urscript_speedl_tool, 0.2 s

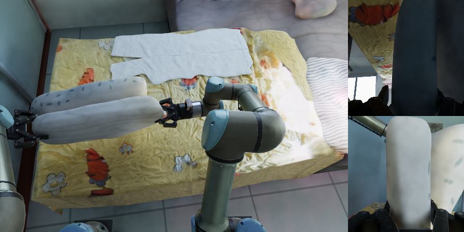R -63 938 493, -97 -9 -21, -20 -10 98, 56. L -455 828 374, 85 46 26, -24 -10 96, 69. Camera 1125, 3 89 46, 100 -3 0

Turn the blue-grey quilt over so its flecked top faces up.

speedl(in_tool([-0.026, 0.020, -0.010, 0.02, 0.02, -0.72]), a=5) # right
rq_move(204) # right
speedl(in_tool([0.032, -0.038, 0.022, -0.30, 0.00, 0.69]), a=5) # left
rq_move(167) # left
